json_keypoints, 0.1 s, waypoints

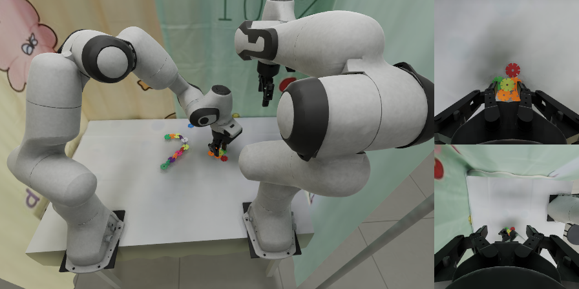R 328 -315 308, 0 1 -100, -100 3 0, 85. L 325 -158 23, 0 0 -100, -71 71 0, 42. Camera -404 -96 863, 67 -4 -74, -7 -100 0
{"right": {"points": [328.1, -316.2, 428.4, 380.4, -316.8, 308.4, 275.5, -313.5, 308.5]}, "left": {"points": [325.2, -157.8, 143.2, 302.8, -135.8, 23.2, 347.0, -179.9, 23.1]}}

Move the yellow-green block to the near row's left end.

{"left": {"points": [325.3, -159.2, 138.4, 303.1, -136.6, 18.6, 347.7, -180.3, 18.3]}}
